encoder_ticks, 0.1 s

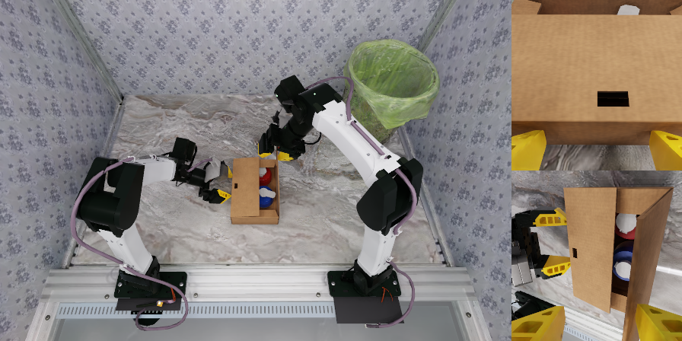R joints 30 109 110 -77 -22 33, 317 -47 202, -1 43 -90, -1 -90 -43, 47. L joints -13 105 51 -16 58 66, 298 93 50, -2 -86 -51, -100 1 2, 70. Camera -112 -1 853, 50 0 -87, 0 -100 -1
2387,3292,3295,1169,1796,2428,47,1896,3246,2633,1861,2706,2797,70

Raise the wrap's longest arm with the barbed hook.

2386,3289,3288,1174,1797,2426,48,1896,3246,2633,1861,2706,2797,70
